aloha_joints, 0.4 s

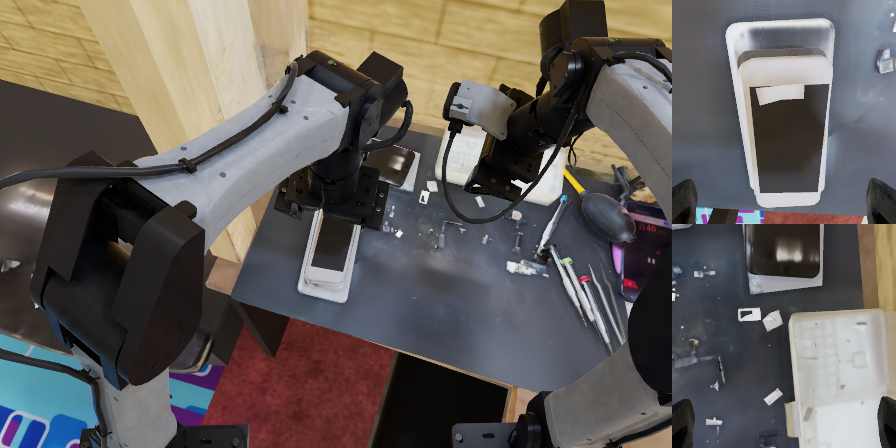R joints -2 99 76 -55 -18 -69, 363 -190 117, 22 30 -93, 92 -37 10, 93. L joints -37 112 91 -70 0 -23, 290 13 91, -3 2 -100, -24 -97 -1, 84. Camera 0 15 703, 42 -1 -91, -2 -100 0
[-0.646, 1.961, 1.580, -1.226, -0.002, -0.400, 0.86, -0.032, 1.720, 1.330, -0.951, -0.315, -1.210, 0.95]

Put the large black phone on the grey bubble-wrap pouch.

[-0.650, 1.946, 1.600, -1.233, -0.009, -0.405, 0.87, -0.032, 1.720, 1.330, -0.951, -0.315, -1.210, 0.96]
